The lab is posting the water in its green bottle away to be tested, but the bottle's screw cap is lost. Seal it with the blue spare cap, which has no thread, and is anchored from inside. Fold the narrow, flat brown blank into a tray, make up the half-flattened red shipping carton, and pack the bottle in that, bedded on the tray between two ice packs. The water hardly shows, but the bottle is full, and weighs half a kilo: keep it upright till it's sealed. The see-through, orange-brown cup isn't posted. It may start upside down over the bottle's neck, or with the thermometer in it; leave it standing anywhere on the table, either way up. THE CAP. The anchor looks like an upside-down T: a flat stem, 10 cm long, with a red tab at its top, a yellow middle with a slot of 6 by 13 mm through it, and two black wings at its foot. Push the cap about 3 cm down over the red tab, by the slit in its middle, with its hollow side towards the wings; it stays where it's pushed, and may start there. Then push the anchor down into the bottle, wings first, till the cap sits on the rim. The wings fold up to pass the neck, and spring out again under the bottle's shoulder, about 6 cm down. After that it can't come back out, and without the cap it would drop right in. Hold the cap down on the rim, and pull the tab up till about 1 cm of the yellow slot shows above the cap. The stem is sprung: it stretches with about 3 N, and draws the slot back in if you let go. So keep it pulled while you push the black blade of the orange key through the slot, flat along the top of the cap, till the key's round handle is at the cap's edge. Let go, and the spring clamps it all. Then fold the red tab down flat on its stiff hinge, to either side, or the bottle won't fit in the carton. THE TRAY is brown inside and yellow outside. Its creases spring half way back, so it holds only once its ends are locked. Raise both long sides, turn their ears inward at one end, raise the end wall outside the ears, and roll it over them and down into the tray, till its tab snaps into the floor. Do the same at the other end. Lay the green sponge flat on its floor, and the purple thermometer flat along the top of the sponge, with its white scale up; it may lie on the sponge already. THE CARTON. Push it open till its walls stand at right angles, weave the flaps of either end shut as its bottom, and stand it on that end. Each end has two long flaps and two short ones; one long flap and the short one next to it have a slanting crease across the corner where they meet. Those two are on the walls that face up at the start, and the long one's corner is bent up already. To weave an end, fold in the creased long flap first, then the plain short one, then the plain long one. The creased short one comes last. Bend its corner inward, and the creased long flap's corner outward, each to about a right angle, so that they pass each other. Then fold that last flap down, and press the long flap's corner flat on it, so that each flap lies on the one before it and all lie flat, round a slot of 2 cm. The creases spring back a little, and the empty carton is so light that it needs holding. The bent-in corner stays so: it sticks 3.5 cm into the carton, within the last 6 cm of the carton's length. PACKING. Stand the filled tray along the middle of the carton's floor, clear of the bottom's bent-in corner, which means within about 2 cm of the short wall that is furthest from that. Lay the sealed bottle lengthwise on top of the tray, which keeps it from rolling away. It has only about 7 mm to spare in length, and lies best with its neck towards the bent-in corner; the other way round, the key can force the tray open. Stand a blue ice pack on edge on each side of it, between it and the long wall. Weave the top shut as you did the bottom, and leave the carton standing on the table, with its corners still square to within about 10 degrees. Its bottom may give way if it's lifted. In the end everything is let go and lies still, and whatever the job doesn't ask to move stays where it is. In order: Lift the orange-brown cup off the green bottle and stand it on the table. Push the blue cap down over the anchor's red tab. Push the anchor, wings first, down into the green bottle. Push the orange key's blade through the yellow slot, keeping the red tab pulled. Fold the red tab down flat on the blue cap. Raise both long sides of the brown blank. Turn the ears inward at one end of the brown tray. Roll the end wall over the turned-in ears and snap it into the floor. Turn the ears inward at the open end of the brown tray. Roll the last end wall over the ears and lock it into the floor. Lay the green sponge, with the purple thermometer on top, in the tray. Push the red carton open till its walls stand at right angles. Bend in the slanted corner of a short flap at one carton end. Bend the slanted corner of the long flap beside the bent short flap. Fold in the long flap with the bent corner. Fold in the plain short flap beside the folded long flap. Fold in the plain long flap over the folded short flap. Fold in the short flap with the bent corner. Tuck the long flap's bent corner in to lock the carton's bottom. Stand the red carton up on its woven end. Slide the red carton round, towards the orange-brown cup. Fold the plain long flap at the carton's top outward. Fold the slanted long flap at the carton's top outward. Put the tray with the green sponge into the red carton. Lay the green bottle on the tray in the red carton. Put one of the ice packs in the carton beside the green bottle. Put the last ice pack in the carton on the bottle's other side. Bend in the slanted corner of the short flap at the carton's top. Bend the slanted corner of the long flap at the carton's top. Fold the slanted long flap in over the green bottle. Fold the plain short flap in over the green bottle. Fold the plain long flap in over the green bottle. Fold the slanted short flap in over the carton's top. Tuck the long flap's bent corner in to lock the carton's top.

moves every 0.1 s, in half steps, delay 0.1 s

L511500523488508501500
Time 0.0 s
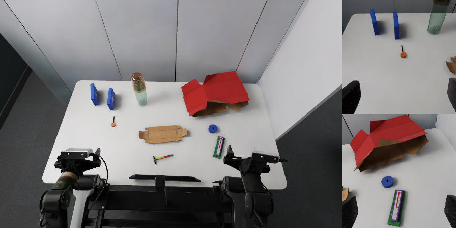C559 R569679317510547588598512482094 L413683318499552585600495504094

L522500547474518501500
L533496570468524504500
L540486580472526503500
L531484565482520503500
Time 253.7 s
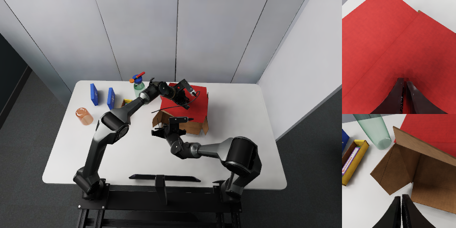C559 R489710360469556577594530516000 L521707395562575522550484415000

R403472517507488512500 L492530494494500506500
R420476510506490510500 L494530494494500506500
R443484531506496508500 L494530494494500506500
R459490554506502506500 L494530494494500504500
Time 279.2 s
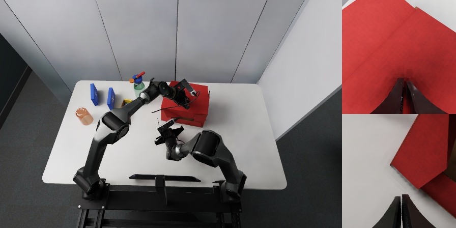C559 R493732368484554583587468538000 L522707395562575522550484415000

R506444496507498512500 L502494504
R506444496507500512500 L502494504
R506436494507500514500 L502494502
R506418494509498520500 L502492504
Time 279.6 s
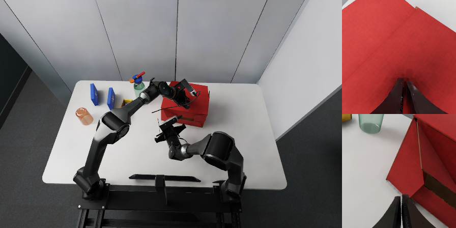C559 R494720367480549585589474537000 L522707395562575522550484415000

R506442496507498514500 L502494504
R509458522507506512500 L502494504
R512462547507514512500 L502494504
R510466548507512512500 L502494502
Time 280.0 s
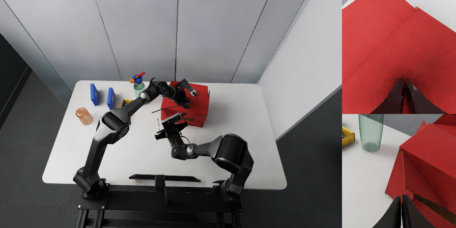C559 R495710367477544587591480535000 L522707395562575522550484415000

R505488558504514508500 L502494504
R501512562502514502500 L502494504
R486536549500510496500 L502494502
R479552531498504492500 L502494502
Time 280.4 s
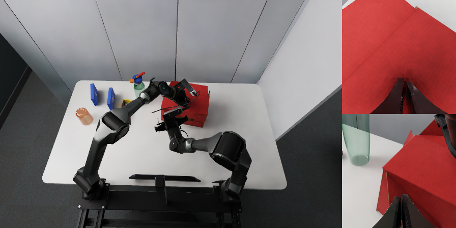C559 R495709376481541589594483528000 L522707395562575522550484415000

R477556523496502492500 L502494504
R479552525498502492500 L502494504
R486542533500504496500 L502494504
R496532540500508498500 L502494504
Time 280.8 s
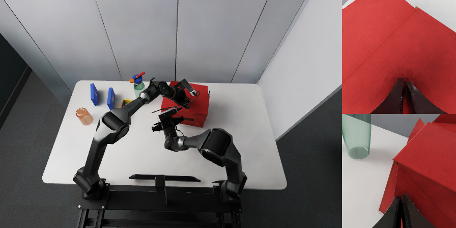C559 R491717379484544588594479527000 L522707395562575522550484415000

R502524546502510500500 L502494504
R504520548502510500500 L502494502
R508516536502508500500 L502494502
R509512526 L502494502
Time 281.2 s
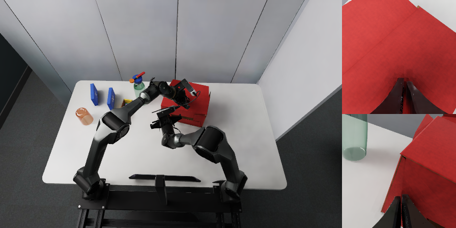C559 R490720384487544589595479525000 L522707395562575522550484415000

R511508517 L500494502
R511508515 L500494502
R506508490500498496500 L500494502
R501508472498494494500 L502494502
R498508458498490494500 L500494502
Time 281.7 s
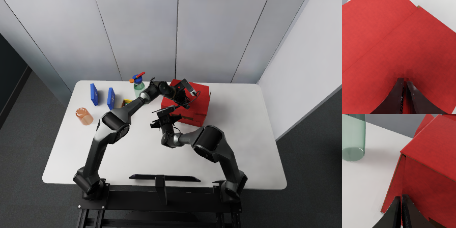C559 R490721384487545589595479524000 L522707395562575522550484415000

R494502468500492496500 L500494502
R493498472500492498500 L502494502
R495498476500492498500 L502494502
R495498476500492498500 L500494502
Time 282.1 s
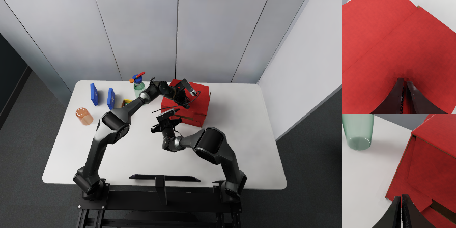C559 R490722379485546587593477529000 L522707395562575522550484415000

R493498478500494498500 L500494502
R493498480502494498500 L502494502
R493498482502494498500 L500494502
R497500482 L500496502
